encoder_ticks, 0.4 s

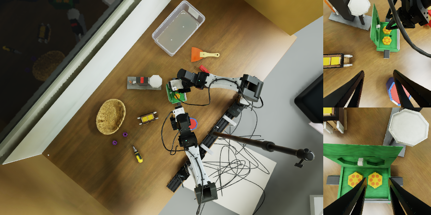R joints 20 102 62 -20 -15 -28, 375 -55 85, 35 42 -84, 80 -61 3, 43. L joints -35 70 45 -30 -1 0, 262 74 147, 47 -32 -82, -56 -83 0, 57. Camera 314 157 1424, 4 -5 -100, -77 -64 0
2280,3205,2750,1824,1874,1729,43,1653,2847,2559,1703,2039,2047,57

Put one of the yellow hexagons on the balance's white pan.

2284,3209,2739,1838,1887,1745,43,1653,2847,2559,1703,2039,2047,58
